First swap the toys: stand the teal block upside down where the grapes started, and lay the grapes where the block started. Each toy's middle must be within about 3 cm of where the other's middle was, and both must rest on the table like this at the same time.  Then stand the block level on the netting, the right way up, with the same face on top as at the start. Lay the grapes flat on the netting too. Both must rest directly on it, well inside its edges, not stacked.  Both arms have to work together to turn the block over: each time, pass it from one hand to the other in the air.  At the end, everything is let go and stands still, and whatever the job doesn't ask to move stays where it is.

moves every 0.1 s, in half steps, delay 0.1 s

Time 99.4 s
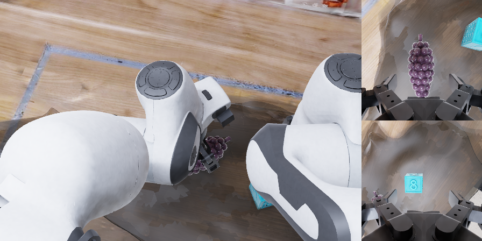C562 R552718336500600500529500404085e556597232 L509737359520597512553500415085e458605272

L491464494
L495484495
L497496496
L498504498
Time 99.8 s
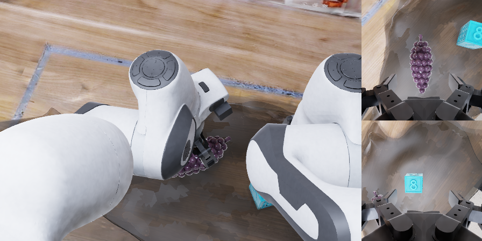C562 R552718336500600500529500404085e556597232 L507731358520597512553500415085e455602267

hold
hold
hold
hold
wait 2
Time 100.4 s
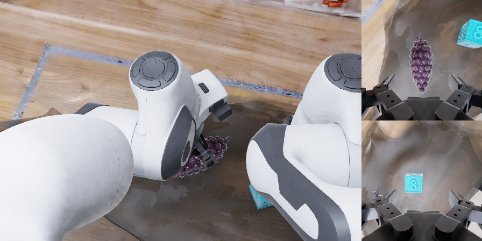C562 R552718336500600500529500404085e556597232 L507731358519597512553500415085e455602267

hold
hold
hold
hold
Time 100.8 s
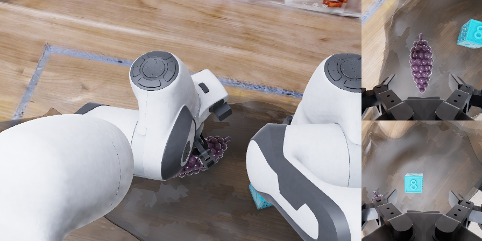C562 R552718336500600500529500404085e556597232 L507731358519597512553500415085e455602267

hold
hold
hold
hold
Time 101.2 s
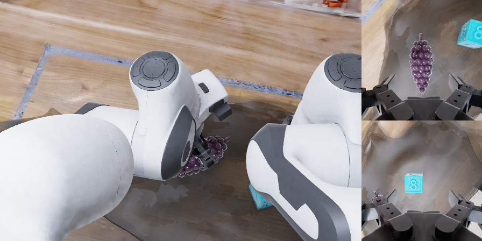C562 R552718336500600500529500404085e556597232 L507731358519597512553500415085e455602267

done
